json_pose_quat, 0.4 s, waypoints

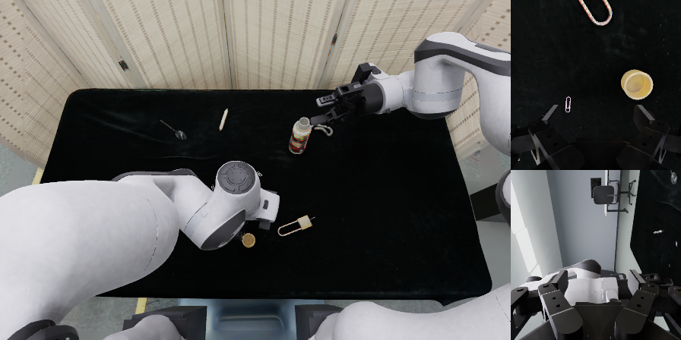R 539 -182 279, -28 96 0, -1 0 -100, 70. L 326 10 63, 1 0 -100, -97 23 -1, 85. Camera 135 -25 852, 40 0 -92, -1 -100 -1
{"right": {"position": [0.539, -0.182, 0.279], "rotation": [0.700, -0.700, -0.098, 0.102], "gripper": 0.070}, "left": {"position": [0.326, 0.010, 0.063], "rotation": [0.006, -0.620, 0.784, -0.005], "gripper": 0.085}}

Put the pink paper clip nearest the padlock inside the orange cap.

{"right": {"position": [0.539, -0.181, 0.279], "rotation": [0.701, -0.699, -0.098, 0.101]}, "left": {"position": [0.379, 0.020, 0.043], "rotation": [-0.002, -0.567, 0.824, 0.003]}}
